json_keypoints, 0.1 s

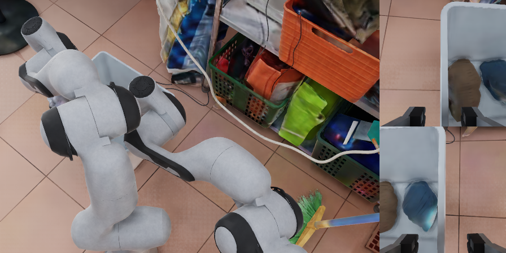R 321 439 246, 12 9 -99, 5 -100 -8, 47. L 306 776 245, 20 -8 -98, 3 -100 9, 34. Camera -110 -65 1457, 36 29 -88, 62 -78 0
{"right": {"points": [307.1, 428.2, 364.7, 319.4, 472.2, 248.8, 322.7, 405.3, 243.2]}, "left": {"points": [281.5, 785.7, 362.1, 306.6, 749.2, 247.3, 305.1, 803.2, 242.6]}}

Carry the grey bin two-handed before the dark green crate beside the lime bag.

{"right": {"points": [308.4, 428.6, 354.4, 321.3, 473.5, 238.7, 324.5, 405.4, 232.8]}, "left": {"points": [284.0, 784.1, 351.6, 309.2, 746.5, 236.9, 307.6, 802.7, 232.0]}}
